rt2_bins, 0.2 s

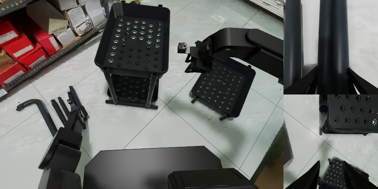R 467 -137 498, 23 28 -93, 97 -17 19, 42. L 463 448 20, 48 25 -84, 47 -89 0, 48. Camera 131 85 951, 43 -6 -90, -6 -100 4

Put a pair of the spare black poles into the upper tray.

0 128 128 128 128 128 128 148 128 128 128 128 128 128 245
